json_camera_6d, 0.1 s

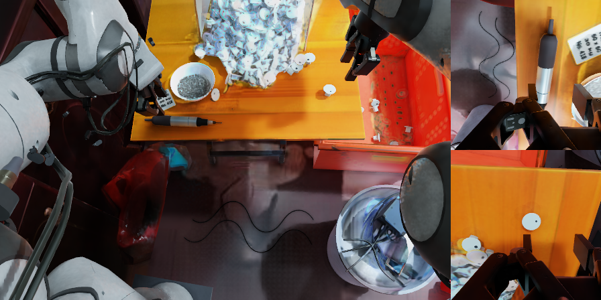R 285 -190 806, -10 50 86, 2 86 -50, 52. L -155 -111 824, 20 38 90, 4 -92 38, 47. Camera 810, -9 -39 -92
{"right": {"position": [0.285, -0.190, 0.806], "rotation": [0.994, 0.039, 0.099, 0.016, 0.864, -0.503], "gripper": 0.052}, "left": {"position": [-0.155, -0.111, 0.824], "rotation": [-0.979, 0.039, 0.202, 0.042, -0.922, 0.384], "gripper": 0.047}}

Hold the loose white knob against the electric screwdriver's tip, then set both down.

{"right": {"position": [0.285, -0.190, 0.807], "rotation": [0.994, 0.040, 0.098, 0.015, 0.864, -0.504], "gripper": 0.052}, "left": {"position": [-0.155, -0.111, 0.825], "rotation": [-0.979, 0.037, 0.201, 0.043, -0.923, 0.383], "gripper": 0.047}}
